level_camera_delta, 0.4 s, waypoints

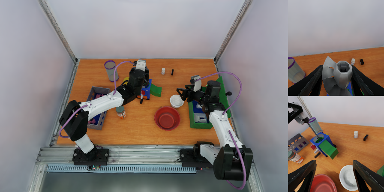R 208 741 483, -60 39 70, 80 29 52, 63. L -21 681 582, 16 23 96, 99 1 -17, 46. Camera 966, -1 86 51, 100 1 0

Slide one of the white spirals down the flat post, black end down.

R578548490438534470499 L502567502499499501498
